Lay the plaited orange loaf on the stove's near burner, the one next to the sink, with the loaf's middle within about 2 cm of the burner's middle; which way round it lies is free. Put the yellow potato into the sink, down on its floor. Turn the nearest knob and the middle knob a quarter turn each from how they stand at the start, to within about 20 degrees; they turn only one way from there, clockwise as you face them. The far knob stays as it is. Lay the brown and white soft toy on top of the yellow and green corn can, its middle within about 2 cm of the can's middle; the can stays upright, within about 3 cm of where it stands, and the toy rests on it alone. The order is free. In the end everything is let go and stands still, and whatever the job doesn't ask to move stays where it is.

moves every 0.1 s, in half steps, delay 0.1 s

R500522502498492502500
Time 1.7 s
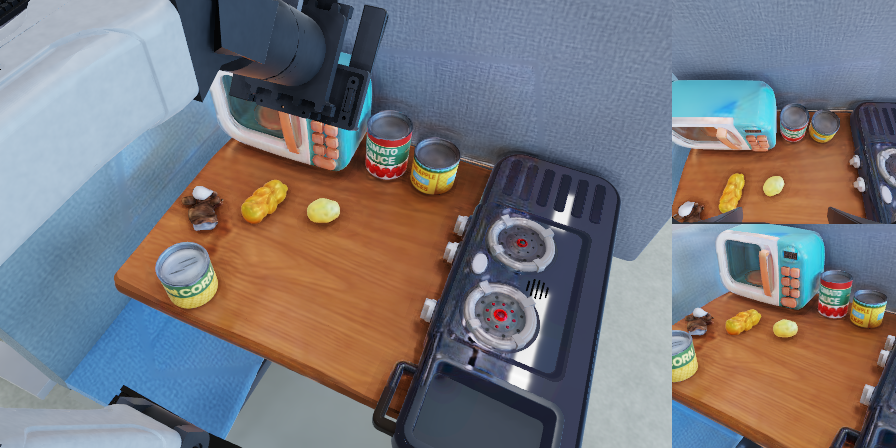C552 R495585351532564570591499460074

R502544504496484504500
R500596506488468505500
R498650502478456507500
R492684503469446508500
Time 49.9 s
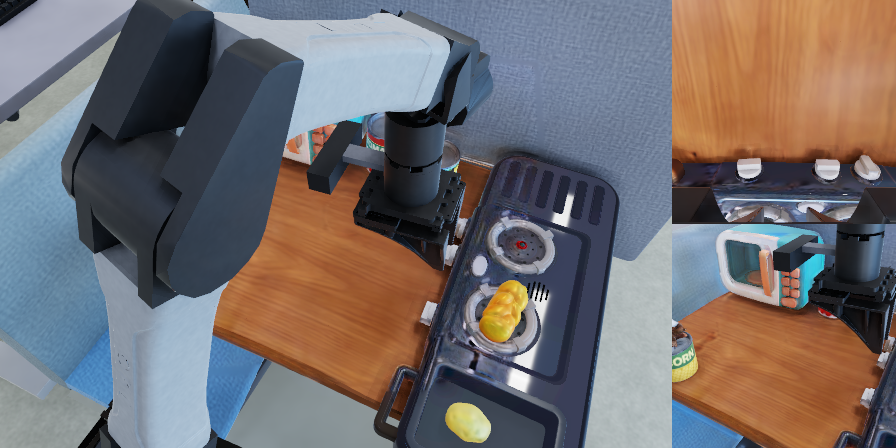C552 R529626332506600496540501592037

hold
hold
hold
hold
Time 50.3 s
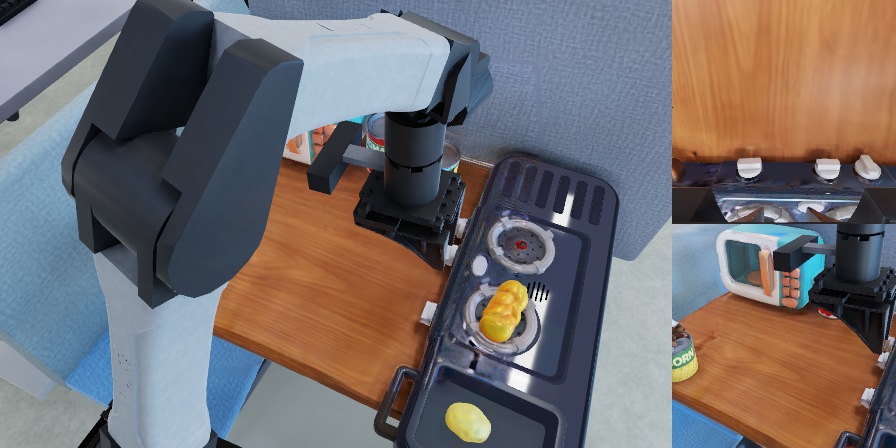C552 R529626332506600496540501592037

hold
hold
hold
hold
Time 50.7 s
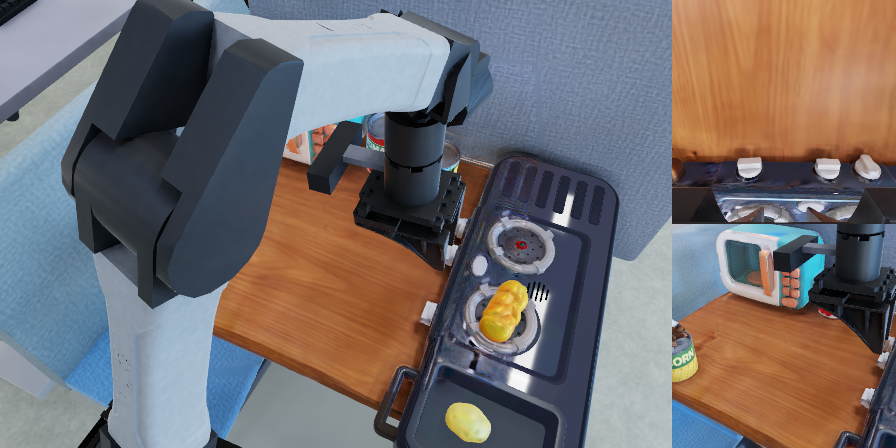C552 R529626332506600496540501592037

done
